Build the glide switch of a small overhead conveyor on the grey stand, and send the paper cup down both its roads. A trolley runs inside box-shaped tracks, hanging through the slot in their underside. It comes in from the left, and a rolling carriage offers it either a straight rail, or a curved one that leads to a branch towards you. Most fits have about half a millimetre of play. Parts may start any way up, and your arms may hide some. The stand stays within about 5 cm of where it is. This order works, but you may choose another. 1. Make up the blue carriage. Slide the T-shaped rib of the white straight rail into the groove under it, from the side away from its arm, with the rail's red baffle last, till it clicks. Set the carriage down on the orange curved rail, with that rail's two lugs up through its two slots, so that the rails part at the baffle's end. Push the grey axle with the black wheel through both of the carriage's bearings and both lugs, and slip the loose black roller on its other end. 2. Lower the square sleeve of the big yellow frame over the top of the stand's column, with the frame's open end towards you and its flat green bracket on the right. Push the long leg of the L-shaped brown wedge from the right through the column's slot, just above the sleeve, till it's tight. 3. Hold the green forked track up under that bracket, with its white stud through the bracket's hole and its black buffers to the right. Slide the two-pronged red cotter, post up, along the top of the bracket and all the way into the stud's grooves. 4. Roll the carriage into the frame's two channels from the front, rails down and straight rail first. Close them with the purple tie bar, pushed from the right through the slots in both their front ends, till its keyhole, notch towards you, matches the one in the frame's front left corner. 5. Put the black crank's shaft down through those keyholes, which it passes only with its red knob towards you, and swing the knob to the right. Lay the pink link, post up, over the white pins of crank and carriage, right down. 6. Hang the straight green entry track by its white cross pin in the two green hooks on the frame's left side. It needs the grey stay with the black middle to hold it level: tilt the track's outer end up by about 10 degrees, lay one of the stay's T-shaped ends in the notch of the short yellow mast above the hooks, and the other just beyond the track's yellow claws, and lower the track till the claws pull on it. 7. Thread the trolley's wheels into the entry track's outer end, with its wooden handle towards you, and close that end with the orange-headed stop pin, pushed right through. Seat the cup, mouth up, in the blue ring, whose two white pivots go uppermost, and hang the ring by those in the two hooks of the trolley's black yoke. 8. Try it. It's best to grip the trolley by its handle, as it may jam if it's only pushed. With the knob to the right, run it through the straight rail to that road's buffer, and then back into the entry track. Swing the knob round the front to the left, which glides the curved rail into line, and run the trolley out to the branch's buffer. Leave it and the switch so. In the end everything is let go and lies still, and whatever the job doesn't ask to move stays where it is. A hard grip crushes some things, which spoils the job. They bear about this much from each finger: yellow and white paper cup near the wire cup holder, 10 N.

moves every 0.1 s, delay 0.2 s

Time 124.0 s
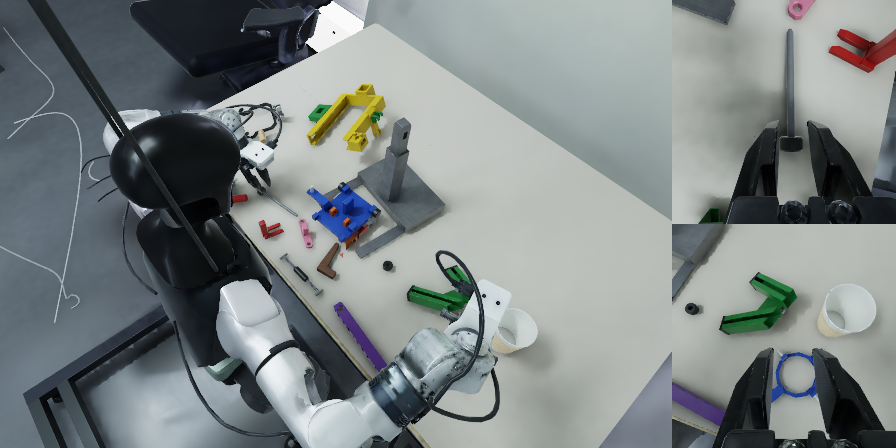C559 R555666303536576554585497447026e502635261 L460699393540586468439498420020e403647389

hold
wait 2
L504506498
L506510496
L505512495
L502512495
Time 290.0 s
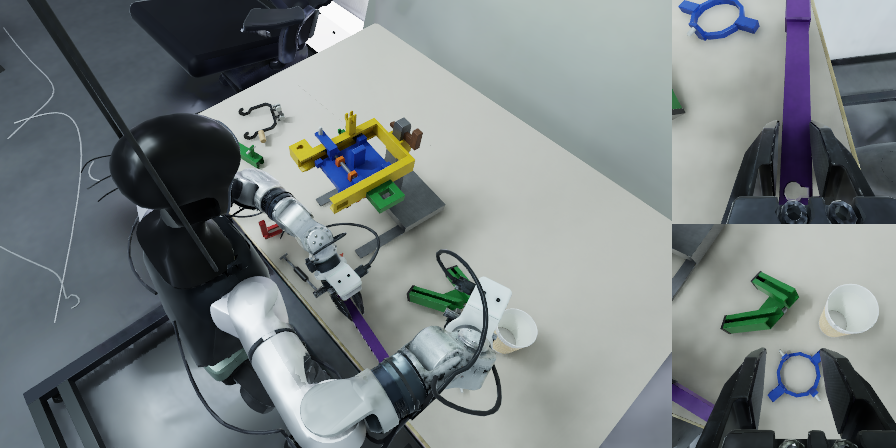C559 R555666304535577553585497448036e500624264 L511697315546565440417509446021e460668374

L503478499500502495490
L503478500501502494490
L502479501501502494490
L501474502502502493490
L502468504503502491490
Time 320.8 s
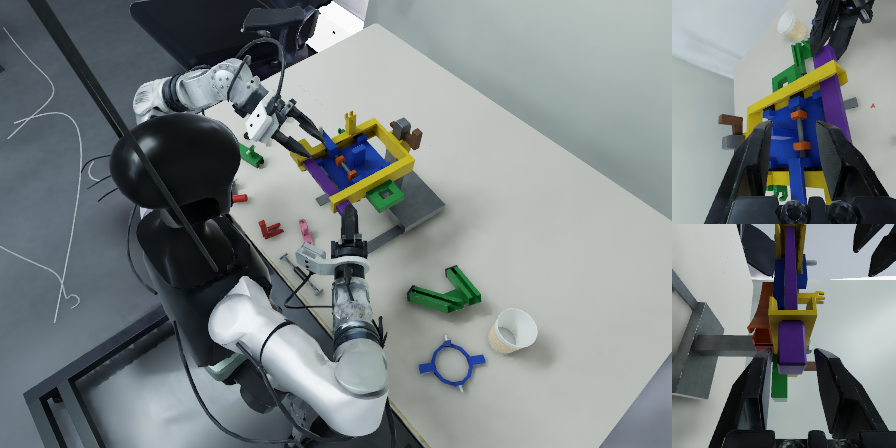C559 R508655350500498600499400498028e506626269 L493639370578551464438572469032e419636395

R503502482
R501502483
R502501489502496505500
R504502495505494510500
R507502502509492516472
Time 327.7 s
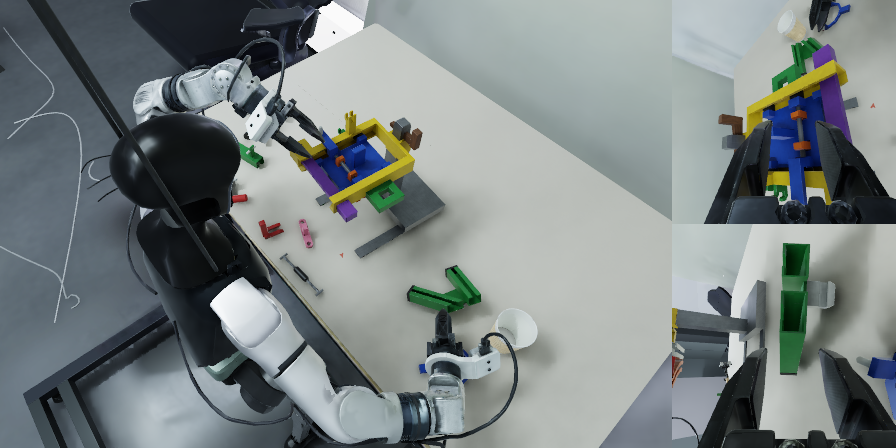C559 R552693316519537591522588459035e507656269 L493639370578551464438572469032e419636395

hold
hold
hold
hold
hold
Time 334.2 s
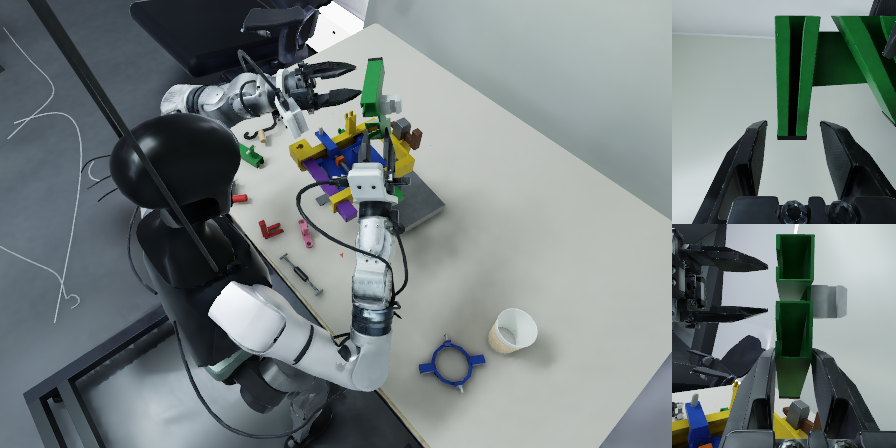C559 R517619365505458591596476484022e512666287 L511607377597476496524597496039e430639397

L508500504
L508499502
L509498501
L509498501
L507499501
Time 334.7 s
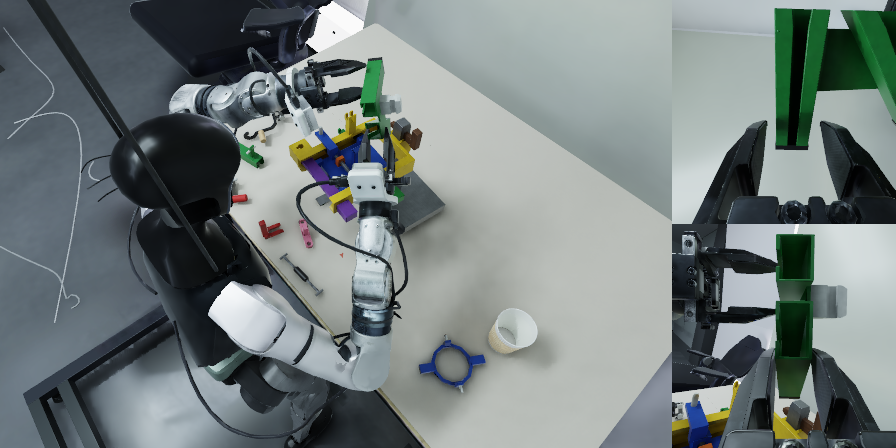C559 R517619365505458591596476484022e512666287 L515607378597476497524597494039e434638397

L506499501
L506498500
L504498499
hold
L500500500501500500461
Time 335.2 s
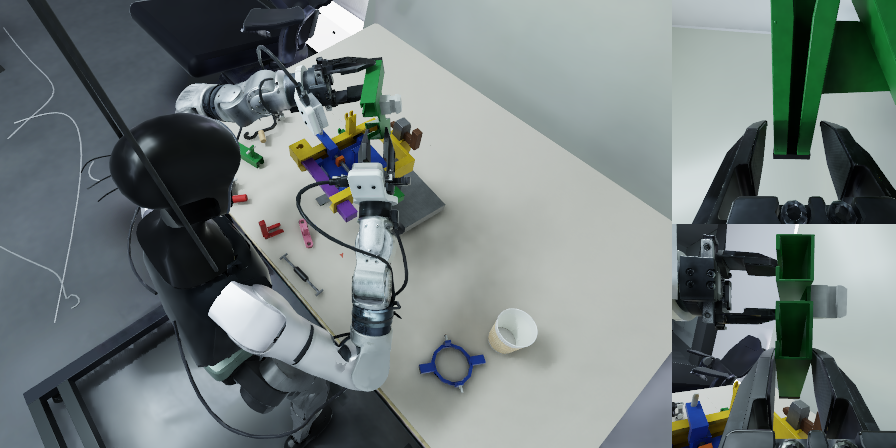C559 R517619365505458591596476484022e512666287 L518606378597476498524597494039e437638396

L500499500501500500461
L500500499501500500475
L500501499500500500475
L500501499500500500475
hold
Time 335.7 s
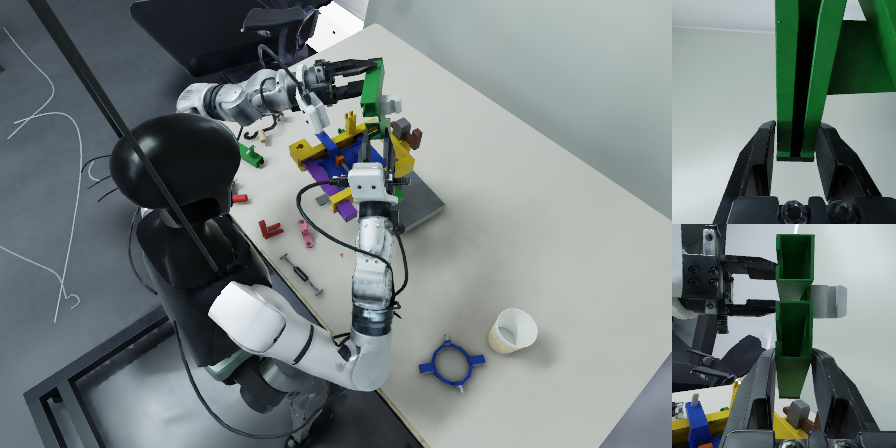C559 R517619365505458591596476484022e512666287 L518606378597476498524597495026e437638396

L500501498
L500501498
hold
R499500500500500500514
R499500500500500500513
R499500500500500500511
L498498499
L498497500
L499497500
L499497501
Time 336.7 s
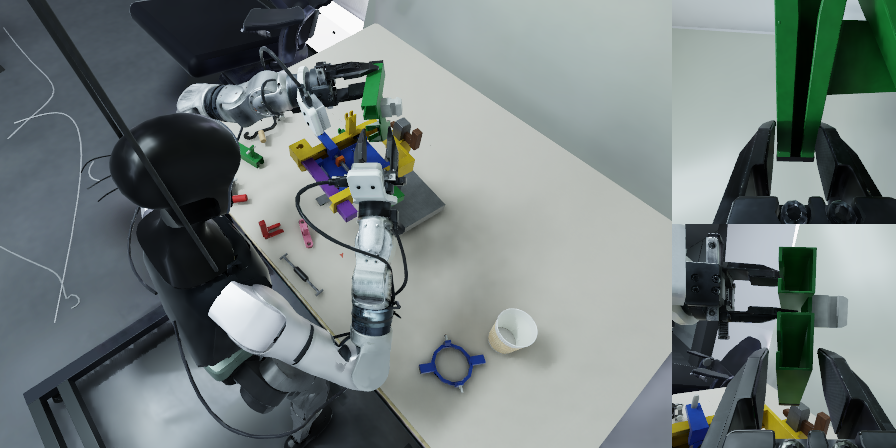C559 R517619365504458590596476484033e512666287 L518607378597477498523597495026e437638396

R500504494 L499498501
R500506489
R499505486
R498499490
R498500492
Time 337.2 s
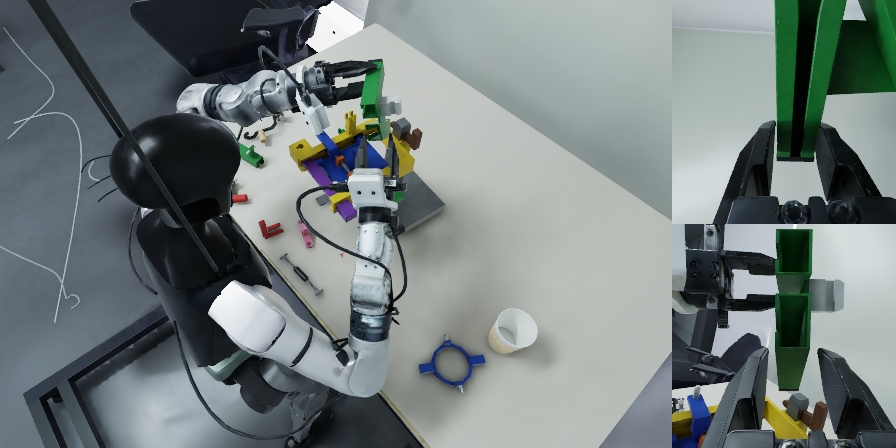C559 R517621362506459591596476483033e510667285 L518606378597476498524597495026e437638396

R499501493
R499503492
R499502491
R499503491
R499501492
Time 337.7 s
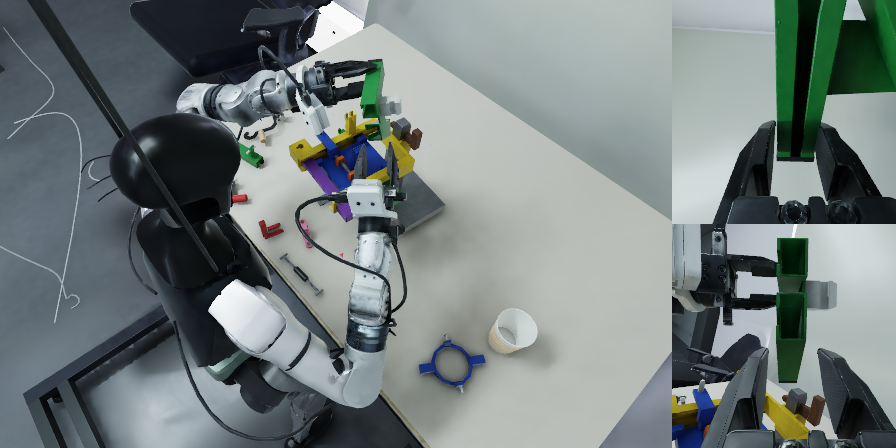C559 R517622359506458591596476483033e508668281 L518606378597476498524597495026e437638396

R499500495
R499499498
hold
hold
hold
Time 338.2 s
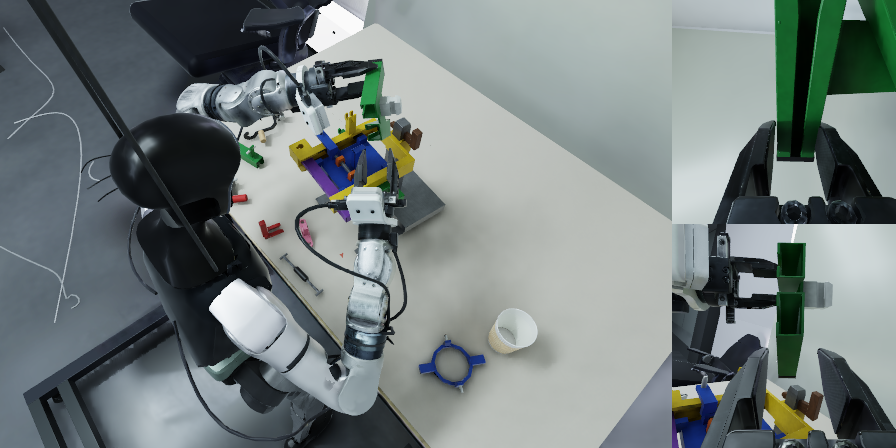C559 R517623357505458591596476483033e506669279 L518606378597476498524597495026e437638396

R497501495503501497500
R495502491506502495500
R489499488514505489500
R484496487520507483500
R477495488523508479500
R474496488523509477500
R473498489524509477500
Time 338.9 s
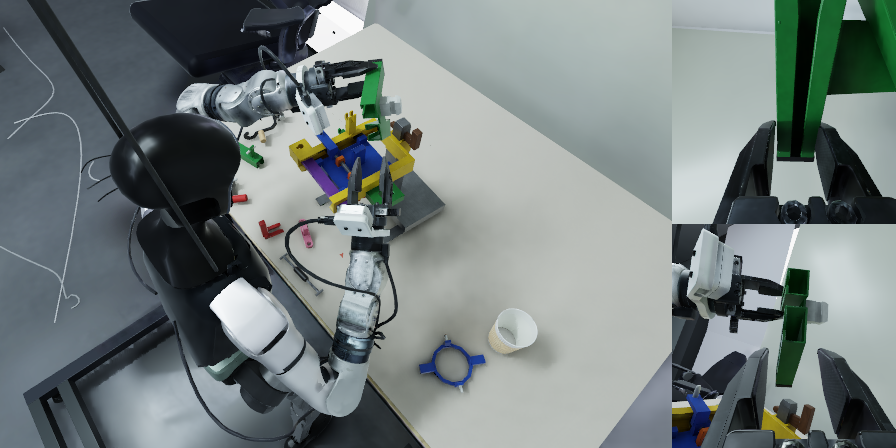C559 R513621352504438578589467470033e500676281 L518606378597476498524597495026e437638396

R470499488524509477500
R469501488524508477500
R468500488524507477500
R473501491520505480500
R478502493515503485500
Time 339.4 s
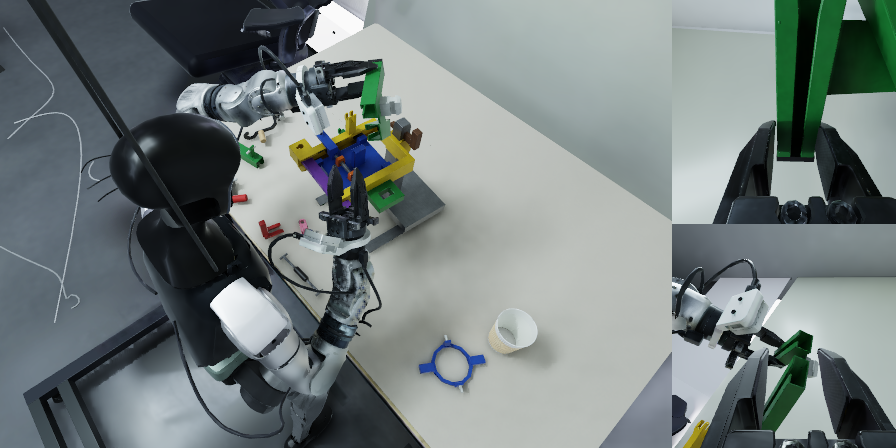C559 R502620345489414550569457442033e491684290 L518606378597476498524597495026e437638396

R487502496508502492500 L500502497494505503490
R493502499504500497500 L499504494489510506490
R496501501 L497505489481517509490
R498500502 L497506489475520510490
R497500501 L495504487471523509490
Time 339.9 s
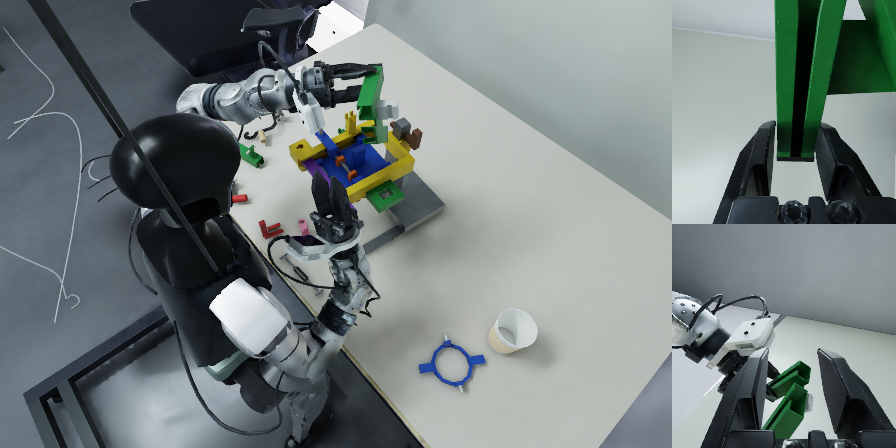C559 R497620344478411539561456434033e490685296 L517607376598481491517597483026e437639396

R498500501 L494503486471524509490
R498500501 L494503487470524509490
R498500501 L495503486470524508490
L497505487471522509490
L497506486472522509490
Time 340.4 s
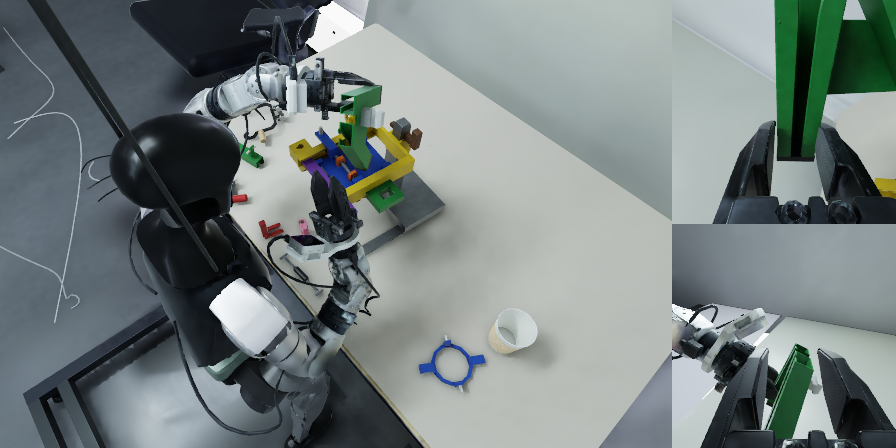C559 R497620344478410539561457434033e490685296 L515610369592485465491581442026e439645396

L498505489478518507490
L498504491483514505490
L498502493487511504490
L498503493488511504490
L499502494490509503490
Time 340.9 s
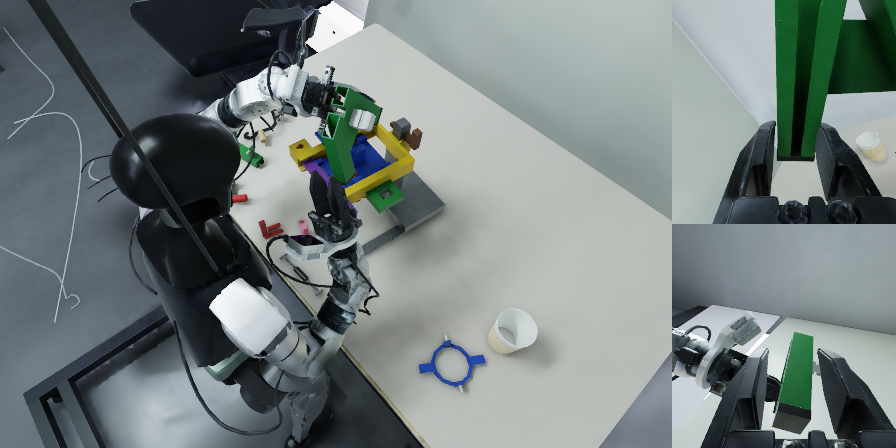C559 R496620344478410538562457434033e490685296 L514612364584480449468557425026e442650395

L499502495491508503490
L498501496493507502490
L498502496493507502490
L498502496493507502490
L498501496493507502490
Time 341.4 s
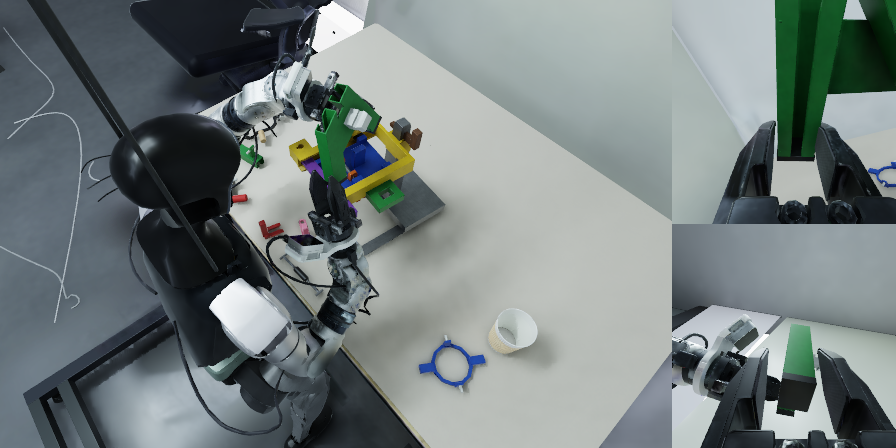C559 R496620344478410538562457434033e490685296 L513612362579477443458547422026e443652394

L498501496494506502490
L498501496494506502490
L498502496494506502490
L499502496493507502490
L499502496493507502490
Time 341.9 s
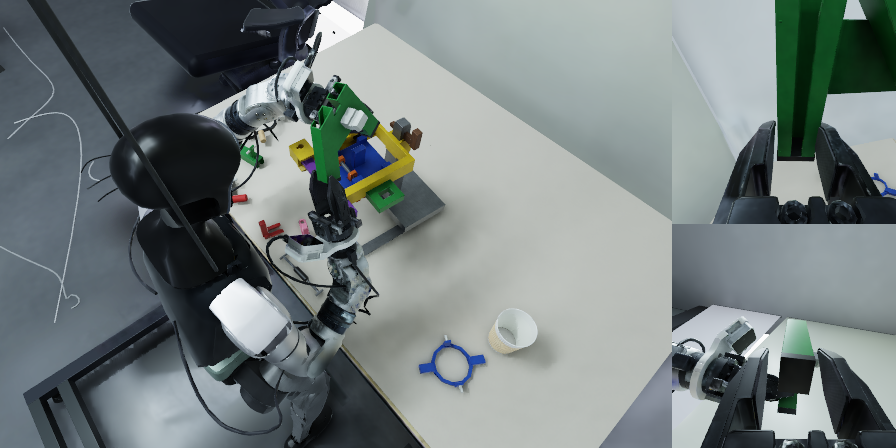C559 R496620344478410538562457434033e490685296 L512613361575473439451539422026e444654393

L498501496494507501490
L497500496494506501490
L497500496494506501490
L497501496495506501490
L498501496496505501490
